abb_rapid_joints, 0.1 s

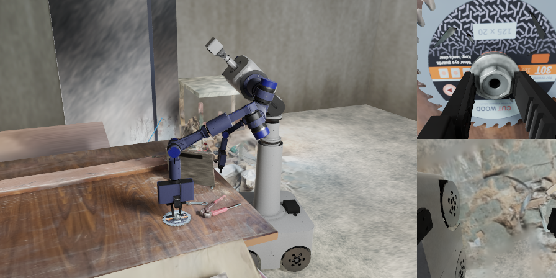R joints -94 78 100 -103 21 48 -8, 228 -421 -327, 15 1 -99, -3 -100 -1, 82. L joints -64 17 48 -80 -101 62 -99, 592 762 28, 0 1 -100, 99 11 0, 25. Base. Camera 616 2144 867, -11 -93 -34, -99 12 0
T_ROB_R: MoveAbsJ [-93.7,77.9,100.1,-103.0,21.3,47.5,-7.9], vmax, fine, tool0;
T_ROB_R: g_MoveTo 82.0;
T_ROB_L: MoveAbsJ [-64.2,17.5,47.5,-80.5,-101.1,61.9,-99.2], vmax, fine, tool0;
T_ROB_L: g_MoveTo 25.1;
Set_base [0.0,0.0,0.0];

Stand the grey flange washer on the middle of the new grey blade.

T_ROB_L: g_MoveTo 32.7;
